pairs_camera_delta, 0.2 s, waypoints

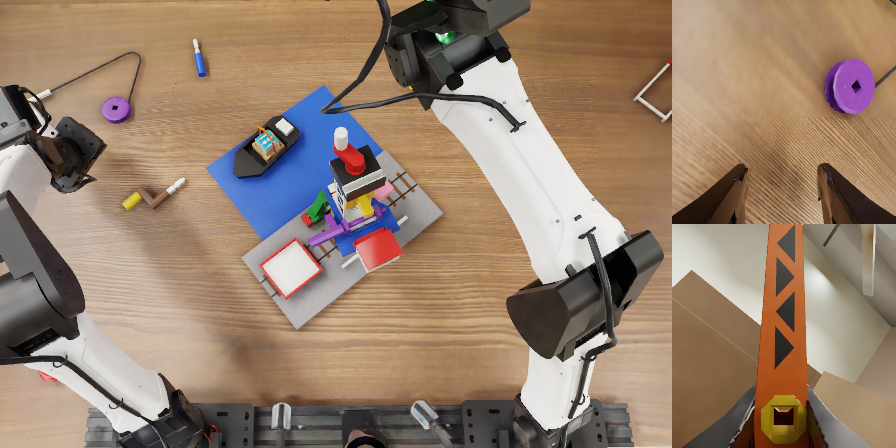R -82 -219 358, -88 -7 -46, 25 -91 -33, 22. L -407 -121 924, -2 -22 97, 61 -77 -16, 37. Camera 890, -1 -31 -95

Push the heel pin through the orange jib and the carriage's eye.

R: position x=-9 y=-15 z=+38 rotation rx=-3.9 ry=+2.5 rz=-1.3 grip=-22 | L: position x=+8 y=-2 z=+8 rotation rx=-0.3 ry=-0.8 rz=+1.4 grip=-1
